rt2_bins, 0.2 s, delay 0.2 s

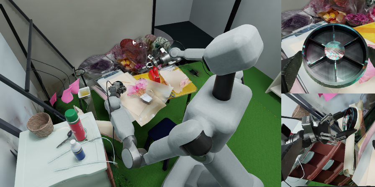R 581 -167 324, 49 80 -35, 36 -55 -75, 94. L 687 -45 208, 58 -71 -40, -77 -63 0, 82. Camera -47 593 1135, 43 -54 -73, -78 -63 0

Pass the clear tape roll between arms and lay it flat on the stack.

0 114 132 140 114 107 133 1 137 133 112 143 142 150 148
